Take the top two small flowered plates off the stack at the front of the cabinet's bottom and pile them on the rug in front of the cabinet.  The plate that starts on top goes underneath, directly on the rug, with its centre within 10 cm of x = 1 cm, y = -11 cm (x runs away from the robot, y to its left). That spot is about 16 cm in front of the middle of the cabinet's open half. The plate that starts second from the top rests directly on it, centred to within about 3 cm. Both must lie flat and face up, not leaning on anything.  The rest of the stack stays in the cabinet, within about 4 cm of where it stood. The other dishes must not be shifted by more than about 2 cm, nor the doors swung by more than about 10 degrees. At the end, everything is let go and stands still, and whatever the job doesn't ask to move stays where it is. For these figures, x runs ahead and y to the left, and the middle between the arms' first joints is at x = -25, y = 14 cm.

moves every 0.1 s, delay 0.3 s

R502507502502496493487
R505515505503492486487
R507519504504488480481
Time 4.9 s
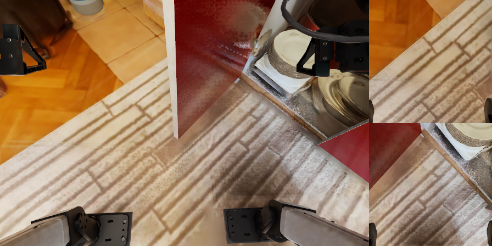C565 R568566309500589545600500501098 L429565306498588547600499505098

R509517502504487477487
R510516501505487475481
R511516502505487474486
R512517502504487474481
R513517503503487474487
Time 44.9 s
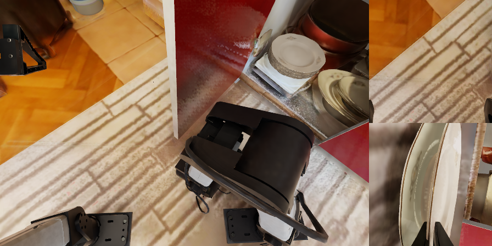C565 R551650294565542563529409529012 L429565306498588547600499505098

R496500499
R490499493
R483499487
R475499484503502505500
R471499483505504508500
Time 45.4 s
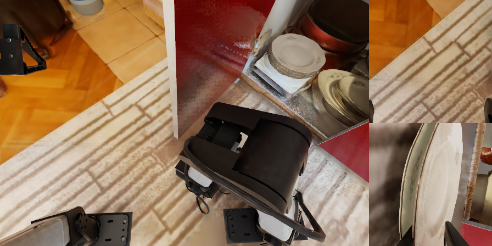C565 R552650293566541564527409530023 L429565306498588547600499505098

R475486485505505510500
R481474488505506511500
R486456493504506511540
R486445498504505512540
R488463501504504512540
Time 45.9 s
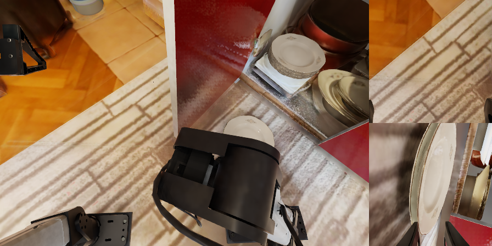C565 R546644286566537565519408533024 L429565306498588547600499505098

R489485501503503511534
R492497500502503506522
R493498500501503505506
R493499500501503505500
R492499500501502505500
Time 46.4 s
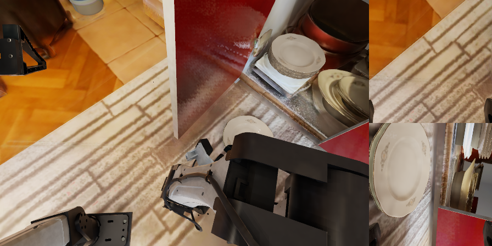C565 R544629285566539564525408530094 L429565306498588547600499505098

R493499501501502505500
R493499501501502505500
R493499501501502505500
R493499501501502505500
R493499501501502505500
R494499500501502504500
R496499500501501503500
R498499500
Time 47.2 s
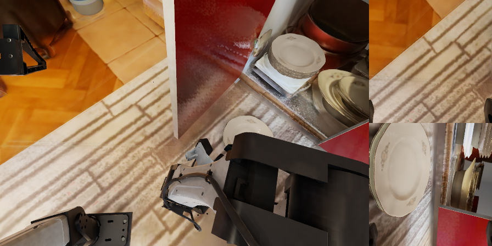C565 R543629285566540564526408530097 L429565306498588547600499505098

hold
hold
hold
hold
hold
hold
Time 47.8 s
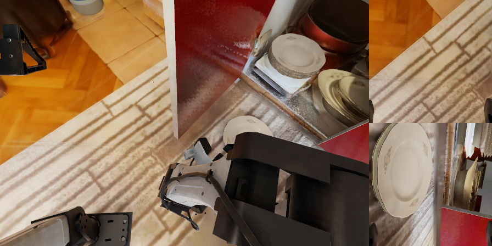C565 R542629285566541563529409529097 L429565306498588547600499505098

hold
hold
hold
hold
hold
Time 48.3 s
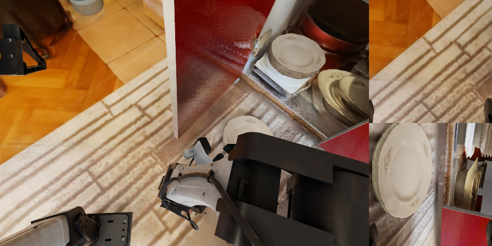C565 R542629285565541564530409528097 L429565306498588547600499505098

hold
hold
hold
hold
hold
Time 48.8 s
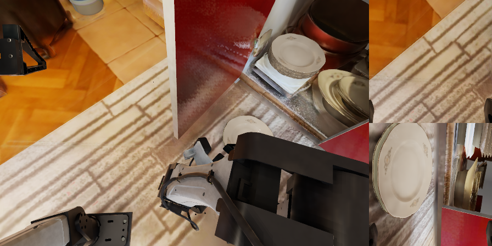C565 R542629285565541564530409528097 L429565306498588547600499505098

hold
hold
hold
hold
hold
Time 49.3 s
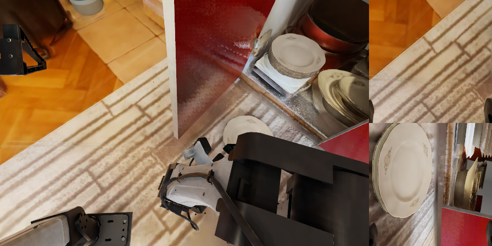C565 R542629285565541564530409528097 L429565306498588547600499505098

done
